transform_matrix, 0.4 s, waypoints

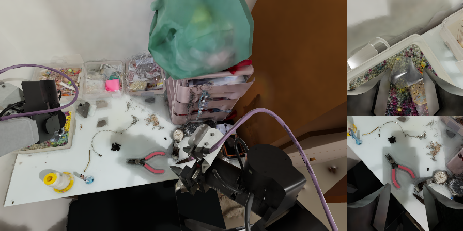R 218 -91 152, 65 67 -37, 72 -70 0, 52. L 430 335 32, 44 75 -49, 86 -51 -1, 49. Camera 122 -27 564, 46 -14 -88, -16 -98 8
right matrix: 0.263 0.717 0.646 0.218 0.267 -0.697 0.665 -0.091 0.927 -0.002 -0.374 0.152; gripper: 0.052
left matrix: 0.265 0.858 0.441 0.430 0.418 -0.514 0.749 0.335 0.869 -0.014 -0.495 0.032; gripper: 0.049

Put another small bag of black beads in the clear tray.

right matrix: 0.264 0.718 0.645 0.218 0.267 -0.696 0.666 -0.091 0.927 -0.003 -0.375 0.152
left matrix: 0.265 0.859 0.437 0.429 0.403 -0.511 0.759 0.335 0.876 -0.025 -0.482 0.062; gripper: 0.050
